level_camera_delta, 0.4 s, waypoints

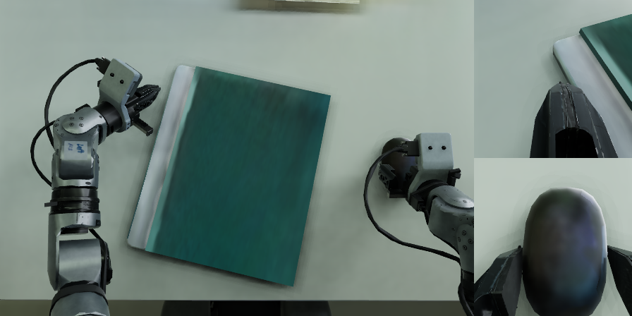R 284 679 129, -3 84 55, 100 2 2, 66. L -148 665 266, 54 55 64, 80 -8 -60, 0. Camera 702, 0 98 21, 100 0 0

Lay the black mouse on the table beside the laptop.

R503503503502501500494 L500500500500500500500
